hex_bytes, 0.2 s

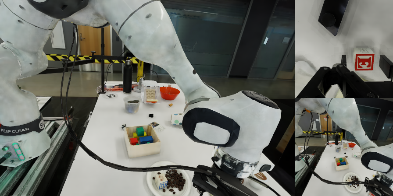R 226 436 257, -2 100 0, -80 -1 60, 60. Camera 463, 4 40 91, 100 -9 0

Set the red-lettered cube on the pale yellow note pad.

80480280280080080053C
